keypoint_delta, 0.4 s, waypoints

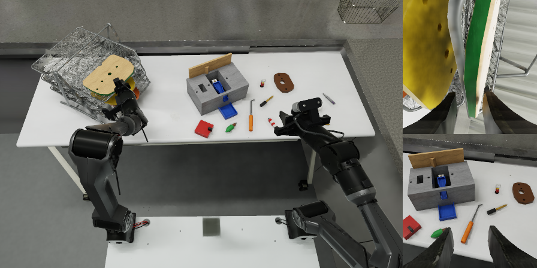R 265 608 409, -23 48 85, 97 0 26, 33. L -288 725 609, -39 22 90, -22 -96 14, 28. Camera 895, 1 87 49, 100 -1 0

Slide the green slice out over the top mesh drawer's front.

R500500500496500499504500501 L501499499502504499500496500
